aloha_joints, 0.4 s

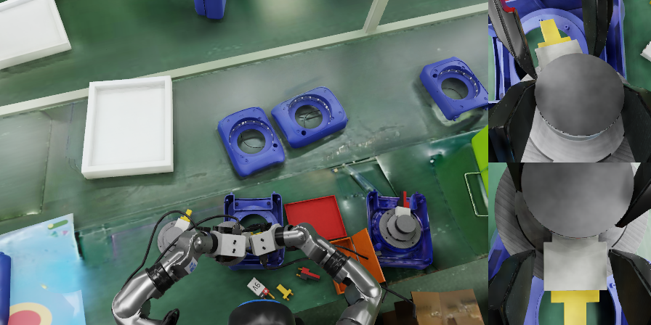R joints -56 -42 48 5 17 3 48, 295 15 124, 9 80 -59, 91 17 37, 48. L joints -72 66 -57 -18 -28 33 -50, 280 46 149, 12 -58 -81, -96 15 -25, 52. Camera 47 34 1167, 42 -2 -91, -6 -100 0
[-1.254, 1.147, -1.000, -0.316, -0.495, 0.581, -0.873, 0.63, -0.973, -0.726, 0.843, 0.088, 0.304, 0.048, 0.839, 0.58]

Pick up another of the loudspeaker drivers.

[-1.256, 1.145, -0.994, -0.313, -0.502, 0.579, -0.882, 0.14, -0.944, -0.871, 0.783, 0.031, 0.368, 0.020, 0.908, 0.36]
